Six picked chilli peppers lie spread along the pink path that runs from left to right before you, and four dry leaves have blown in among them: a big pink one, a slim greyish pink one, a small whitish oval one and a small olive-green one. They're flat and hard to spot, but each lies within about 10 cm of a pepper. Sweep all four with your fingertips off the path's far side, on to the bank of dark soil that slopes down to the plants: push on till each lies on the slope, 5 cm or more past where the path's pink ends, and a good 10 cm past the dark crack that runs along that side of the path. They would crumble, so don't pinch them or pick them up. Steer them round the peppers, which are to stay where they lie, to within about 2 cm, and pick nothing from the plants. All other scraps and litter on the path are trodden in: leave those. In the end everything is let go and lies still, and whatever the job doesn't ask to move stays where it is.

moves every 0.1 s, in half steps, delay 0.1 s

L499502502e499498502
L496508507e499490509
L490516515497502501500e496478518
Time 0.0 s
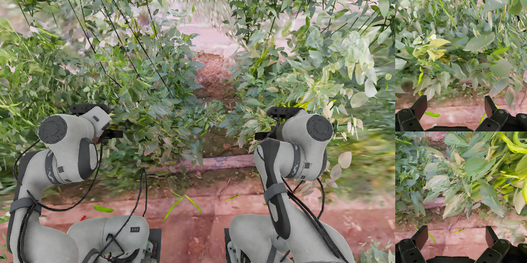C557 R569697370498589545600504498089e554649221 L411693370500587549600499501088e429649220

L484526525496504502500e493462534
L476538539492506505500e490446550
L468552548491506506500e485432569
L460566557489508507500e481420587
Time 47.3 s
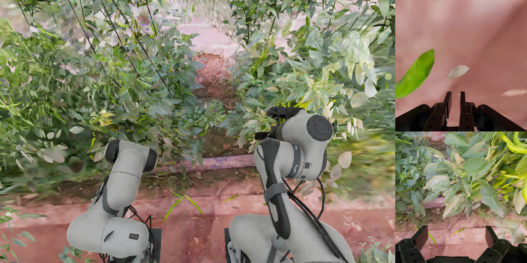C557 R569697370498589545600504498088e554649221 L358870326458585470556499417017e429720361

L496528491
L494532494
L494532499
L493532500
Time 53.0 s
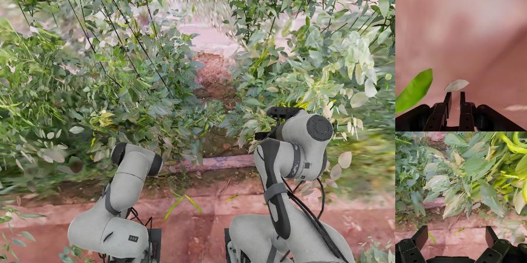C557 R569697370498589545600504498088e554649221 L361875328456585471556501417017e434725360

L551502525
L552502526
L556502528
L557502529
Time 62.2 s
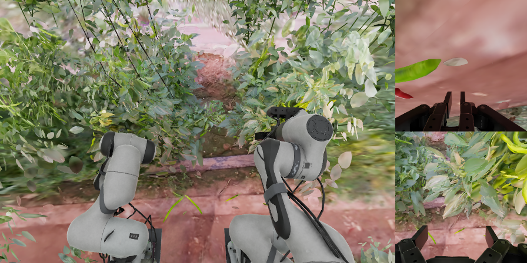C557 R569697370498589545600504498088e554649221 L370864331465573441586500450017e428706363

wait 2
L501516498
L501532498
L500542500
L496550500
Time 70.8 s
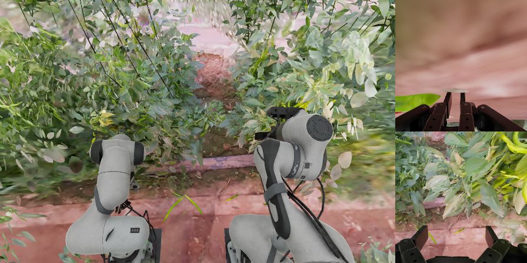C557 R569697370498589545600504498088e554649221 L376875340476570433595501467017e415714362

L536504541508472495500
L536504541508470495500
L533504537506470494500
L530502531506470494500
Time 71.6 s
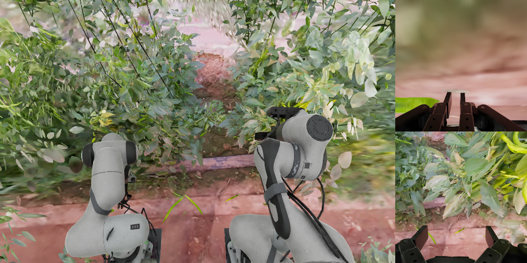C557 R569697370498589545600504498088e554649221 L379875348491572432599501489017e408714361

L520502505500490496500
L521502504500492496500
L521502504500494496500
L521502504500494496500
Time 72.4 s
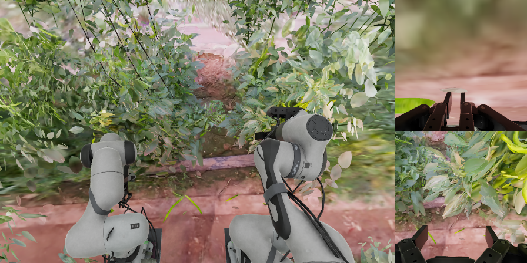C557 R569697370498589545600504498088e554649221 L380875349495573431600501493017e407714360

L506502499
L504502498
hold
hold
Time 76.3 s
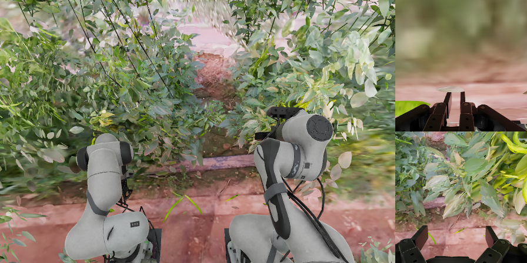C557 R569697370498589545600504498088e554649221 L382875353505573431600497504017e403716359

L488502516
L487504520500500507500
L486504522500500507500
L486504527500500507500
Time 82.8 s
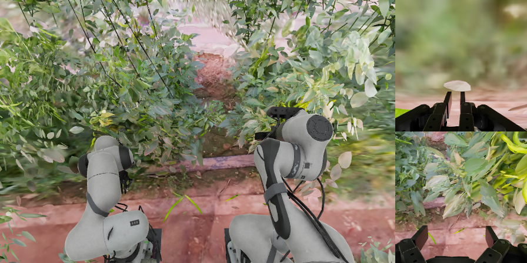C557 R569697370498589545600504498088e554649221 L380875371503573432600500504017e401724357

L508502472
L500500500
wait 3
L503502499e500500500
L507504497e502500501
L508504495e502500501
L508504495e502500501
L508504495
L508504495
L508504495
L508504495
L508504495
L508504495
L508504495
L508504495
L508504495
L508504495
L508504495
L508504495
L508504495
L509504501
L507504507
L508504514
L507504519502500497500
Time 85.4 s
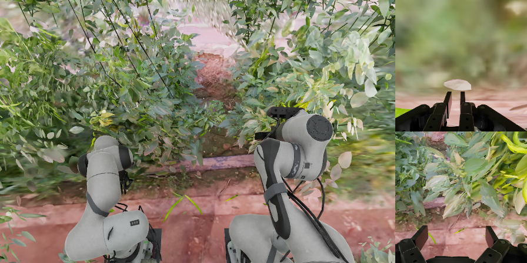C557 R569697370498589545600504498088e554649221 L380875370503573431600500504017e401724357

L506508525507500497500
L506512528508500495500
L507514530509500496500
L507518530510500495500
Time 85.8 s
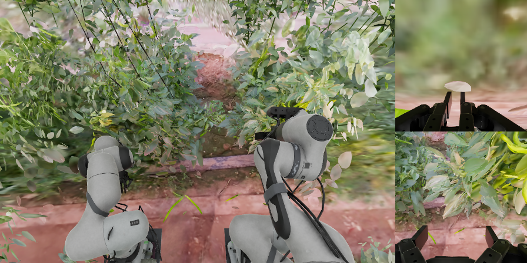C557 R569697370498589545600504498088e554649221 L379875373503574432600500504017e401725356

L507520530510500495500
L506518525510500495500
L506518528510500495500
L506516528510502495500
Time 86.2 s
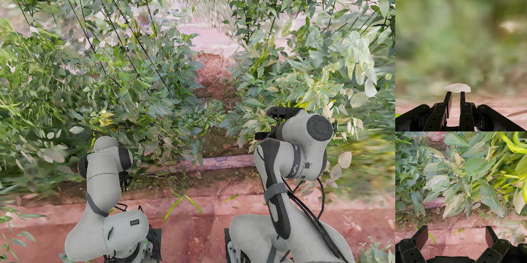C557 R569697370498589545600504498088e554649221 L379877376503576435600500505017e401726356

L507504511505502496500
L508492498500502496500
L509494489498502496500
L509496482495502497500
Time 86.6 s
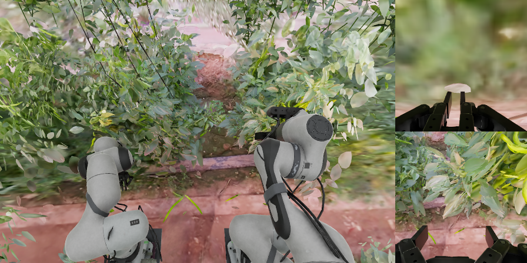C557 R569697370498589545600504498088e554649221 L379878377503577436600500505017e401726356

L508498486
L508500491498502496500
L508502498500502496500
L508504503
L506506509503502495500
L508508514505502496500
L507512519508502495500
L507514523508502495500
L507514526510502495500
L506516528510502495500
L506516528510502495500
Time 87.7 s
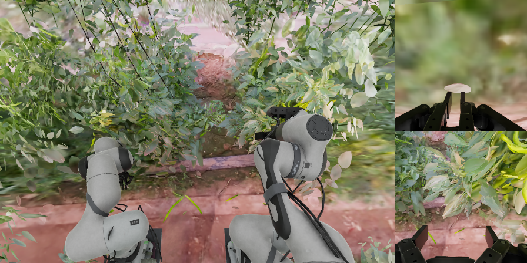C557 R569697370498589545600504498088e554649221 L379879379503579438600500505017e401727355

L506516528510502495500
L507516526510502495500
L509516524510502495500
L508502510505502496500
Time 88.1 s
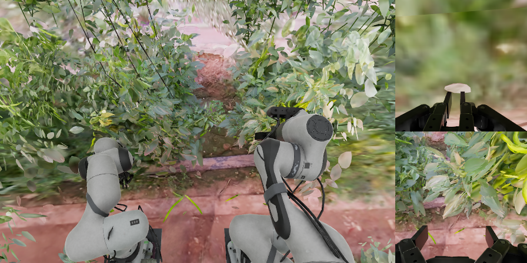C557 R569697370498589545600504498088e554649221 L379880382503581441600500505017e401728355

L509490496499502494500
L510492487496502495500
L512496481494502494500
L511496486496502495500
L511498490497502493500
L509500496499502494500
L510504504501502494500
L509506508503502495500
L509508512505502496500
L508510517508502495500
L509514524509502494500
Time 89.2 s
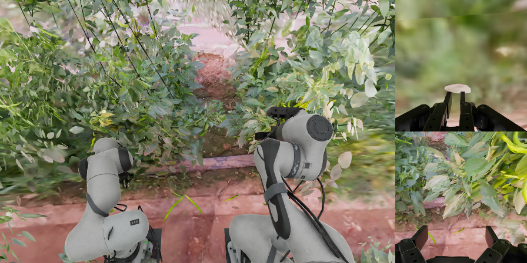C557 R569697370498589545600504498088e554649221 L379880383503581442600500505017e401728355

L509516527510502495500
L509516527510502495500
L509516527510502495500
L509516527510502495500
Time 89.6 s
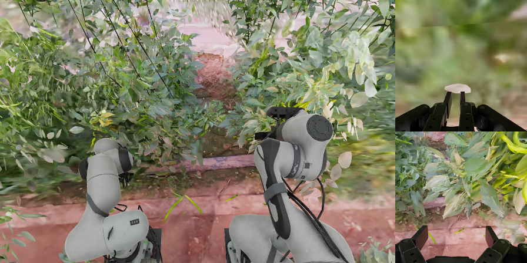C557 R569697370498589545600504498088e554649221 L379882386503583445600500505017e401729355

L507516526510502495500
L509516524510502495500
L509502508506502494500
L510490495499502494500
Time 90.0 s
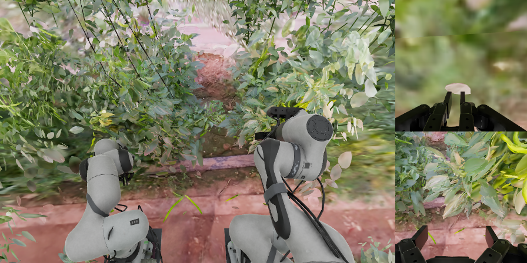C557 R569697370498589545600504498088e554649221 L378883388503585447600500505017e401730354

L511492486496502495500
L513496480494502494500
L512496484494502494500
L512498489497502493500
L510500495499502494500
L512504500501502494500
L510506506503502495500
L510508511506502494500
L509508512506502494500
L510512518508502495500
L511514521510502495500
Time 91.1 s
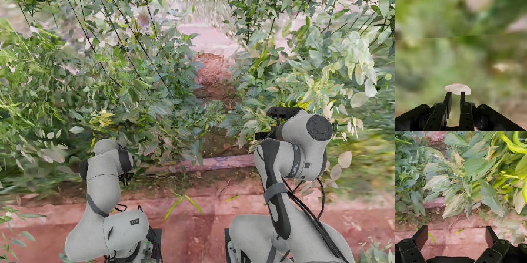C557 R569697370498589545600504498088e554649221 L378883389503585448600500505017e401730354

L510512518508502495500
L510512518509502494500
L511514521509502494500
L510512518508502495500
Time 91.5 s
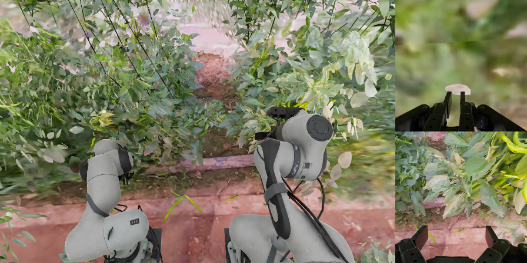C557 R569697370498589545600504498088e554649221 L378884390503587450600500505017e401731354

L510510514506502494500
L511508509506502494500
L512508507503502495500
L512508507503502495500
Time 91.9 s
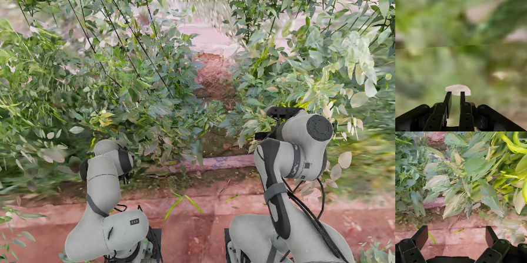C557 R569697370498589545600504498088e554649221 L378884391503587452600500505017e401731354

L512506507503502495500
L511506505503502495500
L511506505
L511506505
L511504502
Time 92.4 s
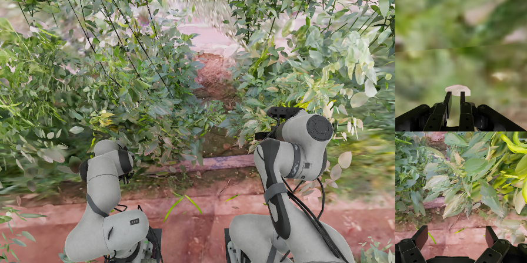C557 R569697370498589545600504498088e554649221 L378885392503588452600499504017e401731354

L510504499
L508504498
L508502498
L507502497
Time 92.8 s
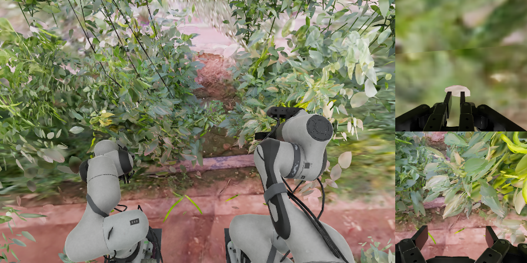C557 R569697370498589545600504498088e554649221 L379885393504588453600498504016e401731354

L507502497
L507502497
L507502497
L507502497
L505502496
L505502496
L505502496
L505502496
L506492494498500499506
L505484492498500499506
L505454480496500500505
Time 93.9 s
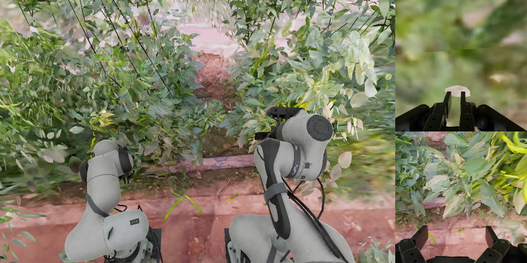C557 R569697370498589545600504498088e554649221 L379885393504589454600498504023e400730354

L503424469492500502500
L503394457489500503500
L499368452486500503500
L495352447483500504500
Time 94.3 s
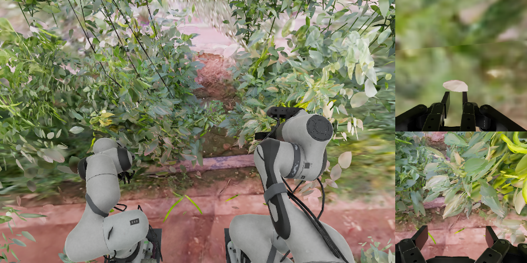C557 R569697370498589545600504498088e554649221 L380881391505588453600497504023e400724356

L493344444482500506500
L492372448484500507500
L490402451487500506500
L490428456489500507500
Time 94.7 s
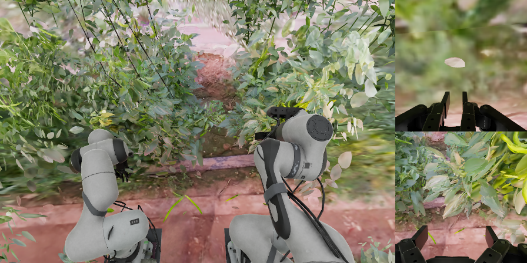C557 R569697370498589545600504498088e554649221 L381868389506587451600496505023e399712358

L489446460490502508500
L487454468490502508500
L484456473492502509500
L487460480493500507500
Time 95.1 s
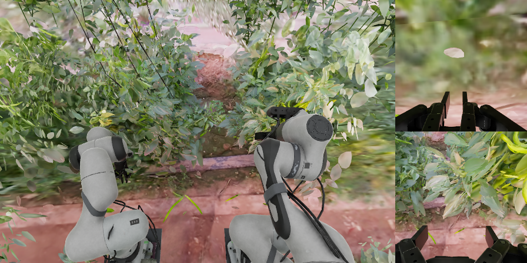C557 R569697370498589545600504498088e554649221 L380865386505586449600497504023e399707359

L492466483494500506500
L497478486495500504500
L500488486
L500498488
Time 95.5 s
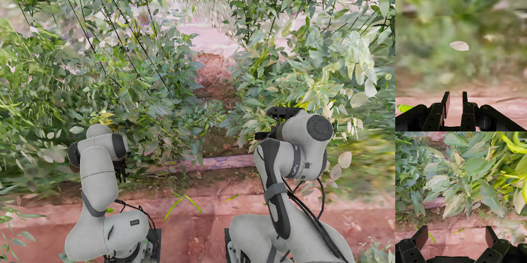C557 R569697370498589545600504498088e554649221 L379861385503585448600500505023e400703359

L500504493
L498506499
L498506503
L499506506
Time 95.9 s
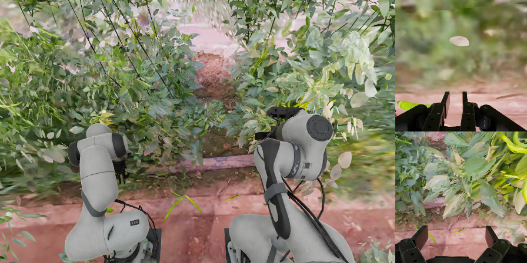C557 R569697370498589545600504498088e554649221 L379860383502584447600500504023e400702359

L499506506
L499506506
L499506506
L499506506
L500506504
L501508503
L500508500
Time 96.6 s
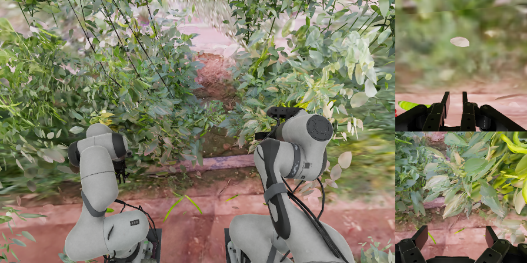C557 R569697370498589545600504498088e554649221 L379860384502585447600500504023e400703359

L500506500
hold
hold
hold
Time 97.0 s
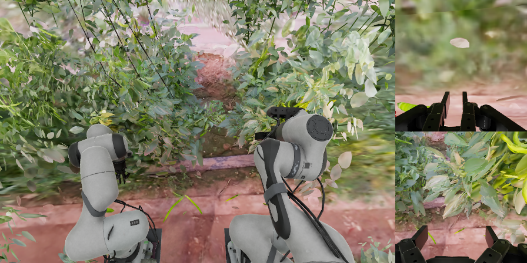C557 R569697370498589545600504498088e554649221 L379861384502585447600500504023e401703359

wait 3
L524490489498514499500
L546482479497526501500
L569474468497538501500
L583466462498544503500
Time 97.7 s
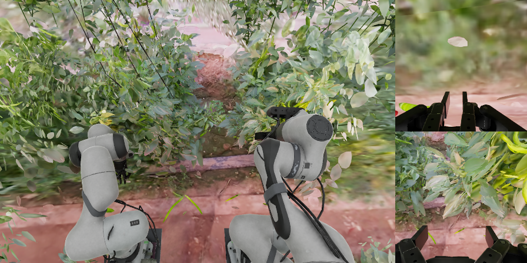C557 R569697370498589545600504498088e554649221 L382862382497584445600501496023e404702360

L586458460501548503500
L582452459500548504500
L552456466502532504500
L542458467502528504500
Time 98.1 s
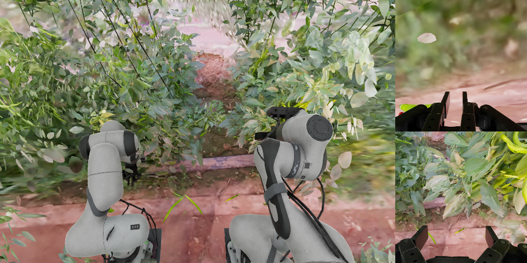C557 R569697370498589545600504498088e554649221 L396859378484582445596501473023e413697362

L532460468502526504500
L529464469502526504500
L523468474503520502500
L523470479505518503500
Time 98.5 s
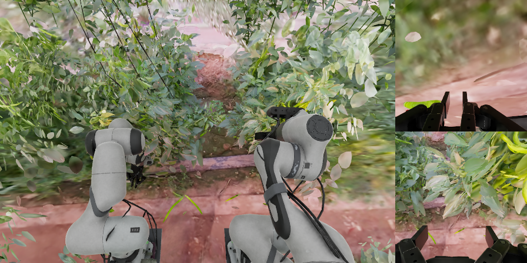C557 R569697370498589545600504498088e554649221 L401856375476582447592501461023e420693363

L519472481505516503500
L518474483505514503500
L517474485503514502500
L516476486503512502500
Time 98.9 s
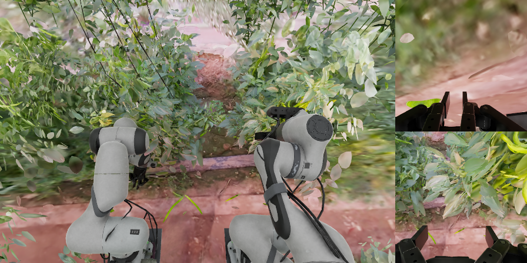C557 R569697370498589545600504498088e554649221 L404855373472581449589502455023e424691363

L515476488504512500500
L515476488506512501500
L512478489506510501500
L506478490504506500500
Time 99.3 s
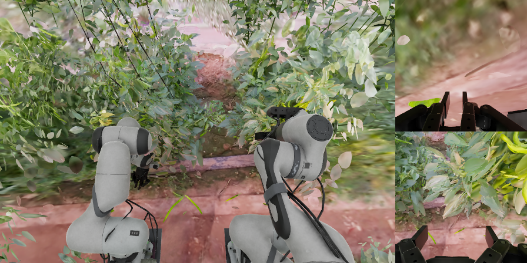C557 R569697370498589545600504498088e554649221 L407854372469581450586502450023e427689362

L503480492504504500500
L499482494
L499482494
L499484494
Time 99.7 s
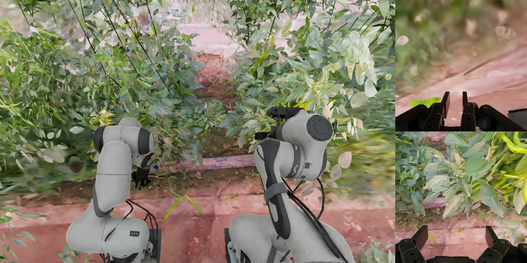C557 R569697370498589545600504498088e554649221 L407854372469581451586502449023e428688362

L501484494
L501488494
L502492497
hold
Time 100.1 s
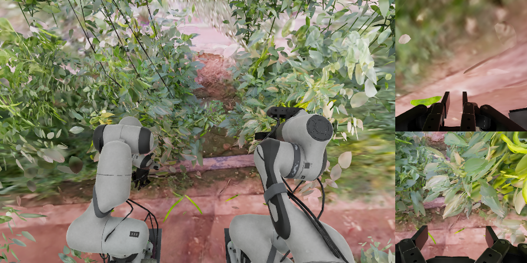C557 R569697370498589545600504498088e554649221 L407851371468582452585503448023e429686362

hold
L499506502
L499506502
L499506502
L501506503
L501506503
L501506503
L501506503
L506506501500502500500e506508501
L522510502499510502500e523510500
L547514501499520502500e552514500
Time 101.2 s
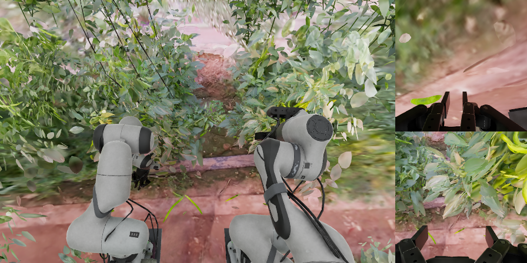C557 R569697370498589545600504498088e554649221 L407851371468582453585503448023e431686361

L575520497496534502500e586520495
L602524491496546502500e620524485
L621528484495558504500e649528473
L629528474494568506500e668530457
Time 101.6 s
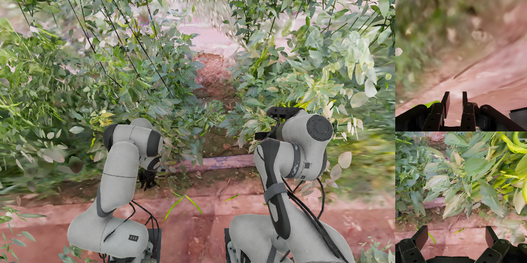C557 R569697370498589545600504498088e554649221 L421854370460582458574503433023e444688359

L631528464493576507500e677532439
L629528456495582508500e680532419
L624526448495584508500e676532400
L617526441495584508500e666532382
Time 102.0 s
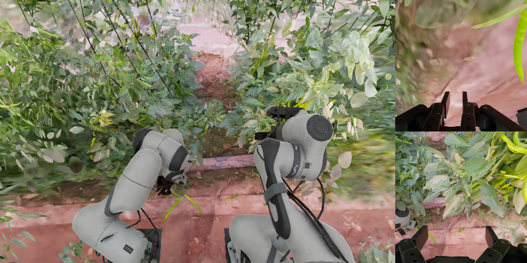C557 R569697370498589545600504498088e554649221 L444858363444579476543503410023e469692349

L606524436495582508500e654532367
L594520436495582508500e636530358
L583518439495578508500e614528354
L571514443495572508500e592526360
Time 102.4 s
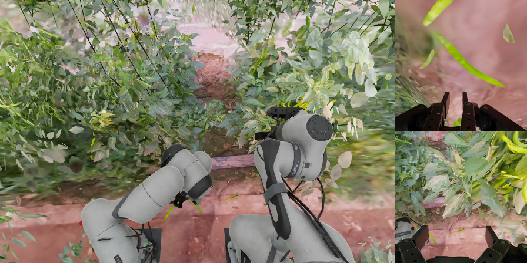C557 R569697370498589545600504498088e554649221 L463862351436577500503503400023e491697329

L558512449495564508500e573524371
L544510459496556507500e553520389
L530508471496544507500e535516413
L514504485495532504500e520510444
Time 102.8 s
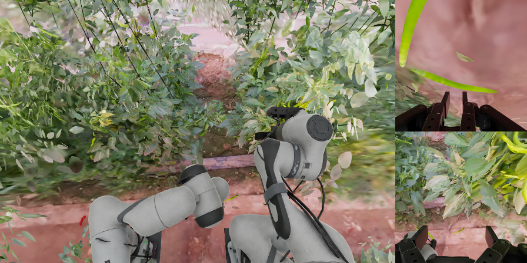C557 R569697370498589545600504498088e554649221 L473864342436575519474502403023e502700311

L501502498495518504500e509506475
L493500507494510501500
L489498510494506501500
L490498508494504501500
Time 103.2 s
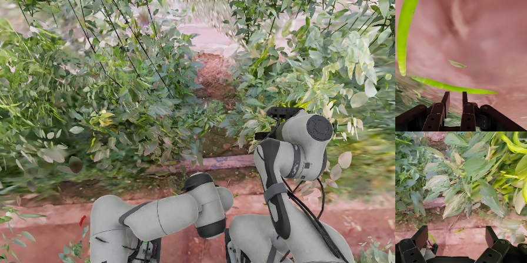C557 R569697370498589545600504498088e554649221 L474864342437574523468502405023e504701306

L492500502494504501500
L494500499
L497500498
hold
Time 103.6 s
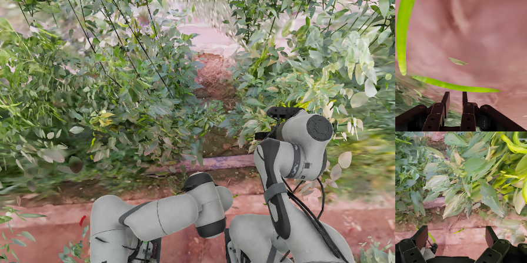C557 R569697370498589545600504498088e554649221 L473864342437574523467500406023e504701306

hold
hold
hold
hold
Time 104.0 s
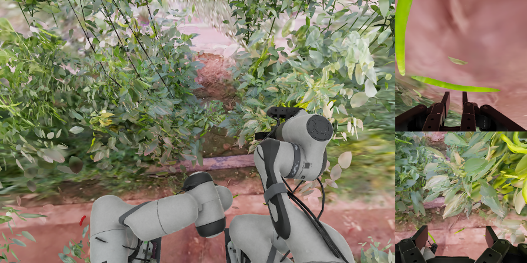C557 R569697370498589545600504498088e554649221 L472864342437574522466500406023e504701306

hold
L502512497e500512500
L498536496e499536502
L496550495e499548502
L498548496e499546502
L499538497
L504526498
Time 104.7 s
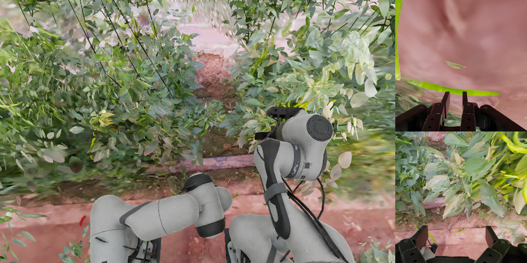C557 R569697370498589545600504498088e554649221 L471868342437574522466499406023e504704306

L507518500
L508514498
L508512498
L504512498
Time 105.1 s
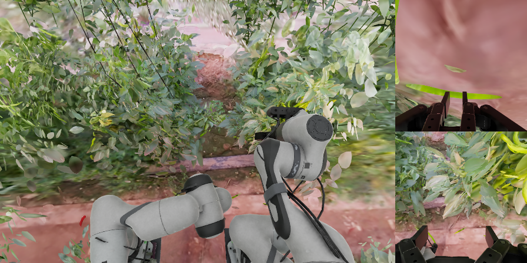C557 R569697370498589545600504498088e554649221 L472869342437575522465499406023e504706307

L499508497
L498506499
hold
hold
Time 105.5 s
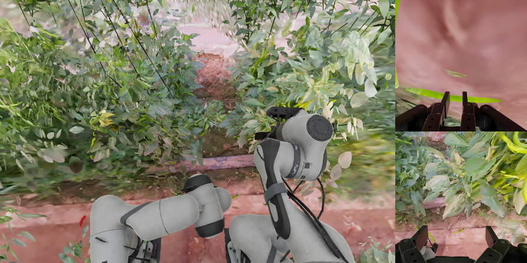C557 R569697370498589545600504498088e554649221 L472871342437575522466499406023e503707307

L498496499
L498494499
L498494499
L498494499
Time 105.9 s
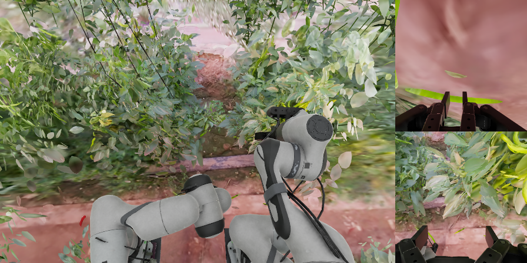C557 R569697370498589545600504498088e554649221 L472871342437575522467500406023e503707307

L501496498
L501496498
L501496498
L500496500
L500496500
L502504501500500500484
